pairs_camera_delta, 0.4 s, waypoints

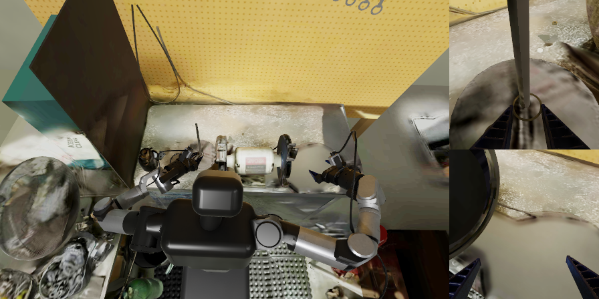R 457 81 1187, -41 -32 85, 86 -43 25, 103. L -141 32 1359, 59 -43 68, 76 59 -29, 35. Camera 1256, 2 -46 -89

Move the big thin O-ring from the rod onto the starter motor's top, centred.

L: position x=+0 y=-11 z=-18 rotation rx=-0.6 ry=-0.3 rz=-0.5 grip=-6
